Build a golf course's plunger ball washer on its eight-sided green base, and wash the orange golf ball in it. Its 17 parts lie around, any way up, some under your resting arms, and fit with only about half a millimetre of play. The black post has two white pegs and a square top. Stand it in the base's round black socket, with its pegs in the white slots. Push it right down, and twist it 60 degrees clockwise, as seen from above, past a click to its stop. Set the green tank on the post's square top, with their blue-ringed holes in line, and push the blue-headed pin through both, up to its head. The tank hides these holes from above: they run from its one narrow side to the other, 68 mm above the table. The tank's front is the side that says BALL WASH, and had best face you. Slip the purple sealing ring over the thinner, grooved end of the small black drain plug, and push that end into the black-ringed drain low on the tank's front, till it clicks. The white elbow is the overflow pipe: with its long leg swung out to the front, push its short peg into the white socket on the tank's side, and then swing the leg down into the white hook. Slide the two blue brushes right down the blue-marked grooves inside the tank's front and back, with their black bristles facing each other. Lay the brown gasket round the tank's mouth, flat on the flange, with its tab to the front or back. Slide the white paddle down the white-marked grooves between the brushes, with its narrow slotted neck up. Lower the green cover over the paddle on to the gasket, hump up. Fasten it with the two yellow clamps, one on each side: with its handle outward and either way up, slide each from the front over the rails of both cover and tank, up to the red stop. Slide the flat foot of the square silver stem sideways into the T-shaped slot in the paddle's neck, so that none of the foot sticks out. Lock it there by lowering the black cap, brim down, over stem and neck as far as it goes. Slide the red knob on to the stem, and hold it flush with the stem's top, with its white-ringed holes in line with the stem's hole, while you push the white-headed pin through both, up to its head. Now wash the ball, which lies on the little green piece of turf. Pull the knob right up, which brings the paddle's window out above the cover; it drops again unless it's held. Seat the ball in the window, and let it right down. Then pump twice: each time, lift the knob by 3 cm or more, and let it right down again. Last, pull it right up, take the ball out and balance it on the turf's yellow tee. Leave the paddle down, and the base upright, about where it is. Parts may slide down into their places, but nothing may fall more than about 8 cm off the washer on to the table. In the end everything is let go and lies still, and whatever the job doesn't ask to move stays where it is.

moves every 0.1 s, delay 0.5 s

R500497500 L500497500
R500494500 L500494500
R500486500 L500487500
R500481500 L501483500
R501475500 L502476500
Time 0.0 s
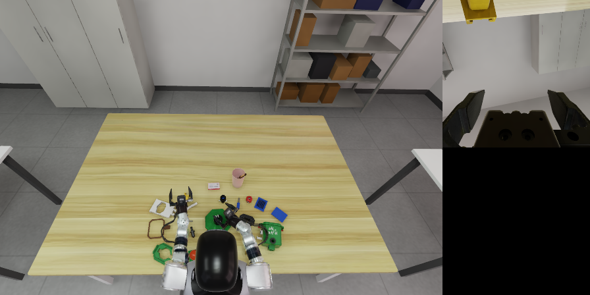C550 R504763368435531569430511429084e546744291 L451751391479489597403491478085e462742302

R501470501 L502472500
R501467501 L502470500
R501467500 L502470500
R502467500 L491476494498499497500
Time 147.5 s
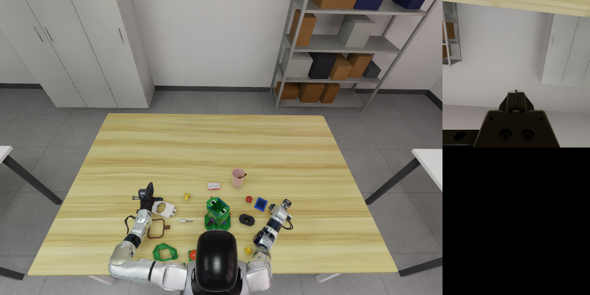C550 R588773368535586538427499568083e550728317 L423718379495498600401514496000e421700291

L500494500
L499495500
L499494500
L499496499
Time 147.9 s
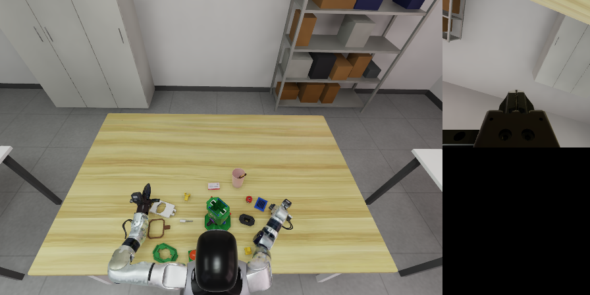C550 R588773368535586538427499568083e550728317 L422716376497492600406533500000e420702289

L500498499
hold
hold
hold
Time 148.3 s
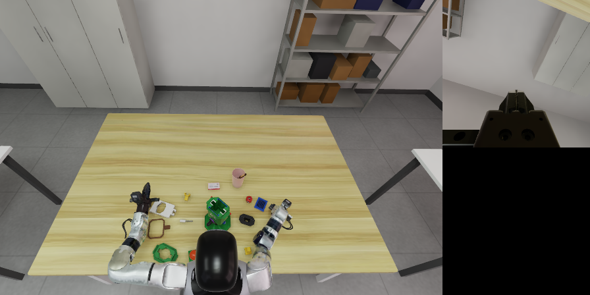C550 R588773368535586538427499568083e550728317 L422715377497490599406533500000e420702289

hold
hold
hold
hold
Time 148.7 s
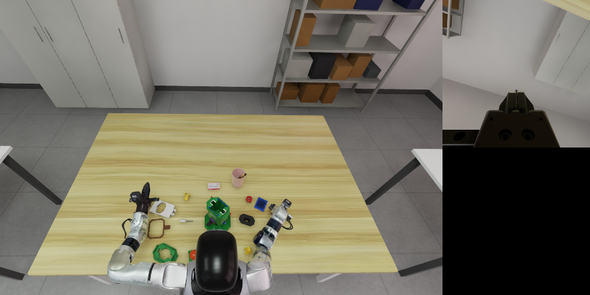C550 R588773368535586538427499568083e550728317 L421714376497490599406533500000e420702289

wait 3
R502505503
R503510505
R504512505
R504512503
R504509503
R503506502
R502505502
R503505501
R504506502
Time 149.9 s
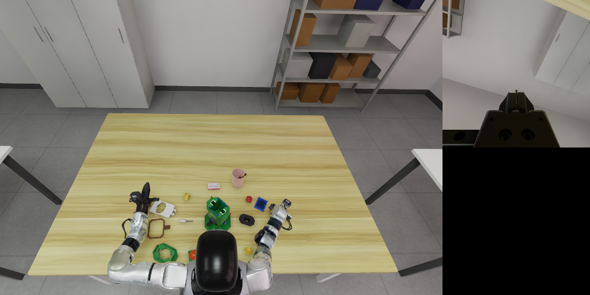C550 R589776370535586538427500568083e552727317 L421714376497490599406533501000e420702289

R503507502
R502505501499500500460
R500504499499500500460
R500502498499500500460
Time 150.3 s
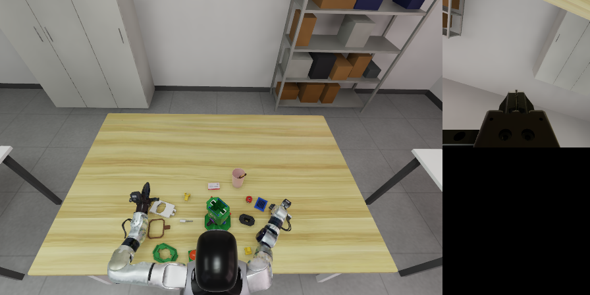C550 R589778371535586538427500568083e553724318 L421714376497490599406533501000e420702289

R501501499500500500460
R501501498500500500460
R500502498
R502500499
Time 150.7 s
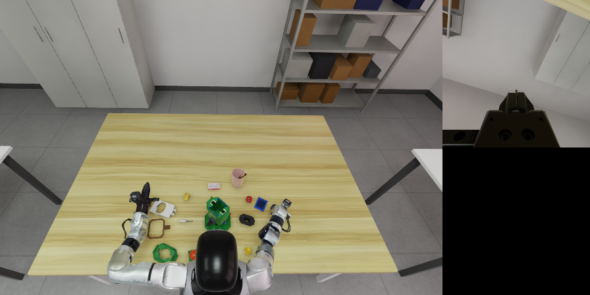C550 R590779371535586538427500568071e555721320 L421714376497490599406533501000e420702289

R500501499
hold
hold
hold
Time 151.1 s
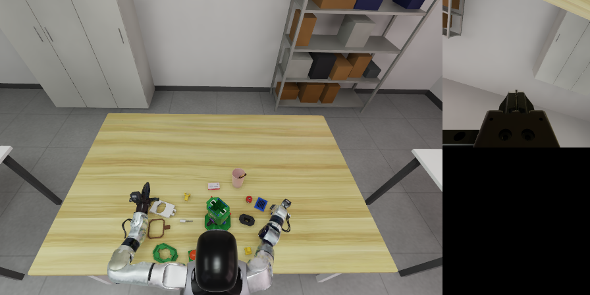C550 R590779371535586538427500568071e555721320 L421714376497490599406533501000e420702289

hold
R499498500 L504500501500502501540
R499495500 L509499501500504501540
R500488500 L517499501500508503540
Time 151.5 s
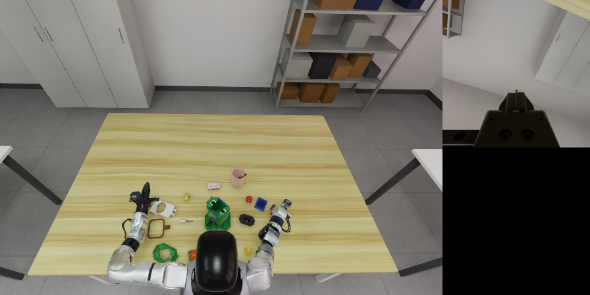C550 R590780371535586538427500568071e555722319 L421714376497490599406533501000e420702289

R501482500 L525498502501511504538
R501477500502500504490 L543495500502518507525e500508500
R500475500503499508490 L557494499503524509511e501510501
R493474504510493518490 L568489494506528511500
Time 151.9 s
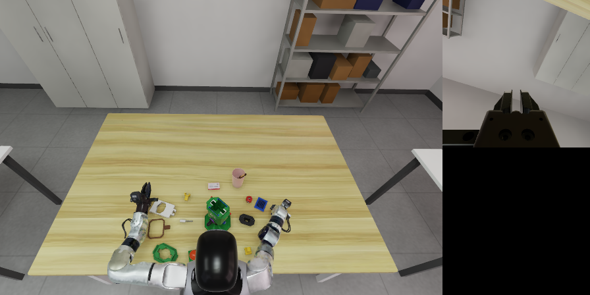C550 R590779371535586538426500568071e555722319 L422714376498490599406533501020e420702289

R485473510517488525490 L569485490508529512500
R470470519523482527490 L569487483508529514500
R454470526524476526490 L568490479509529515500
R444467528525474522490 L566492473510528517500
